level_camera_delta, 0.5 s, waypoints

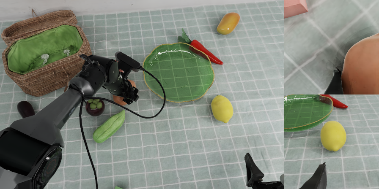R 315 559 107, -8 37 93, 100 3 8, 99. L -60 657 341, 17 96 21, 80 -1 -60, 64. Camera 686, 0 89 45, 100 0 0

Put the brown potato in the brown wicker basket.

R499495501496500500500 L482458513505490497476
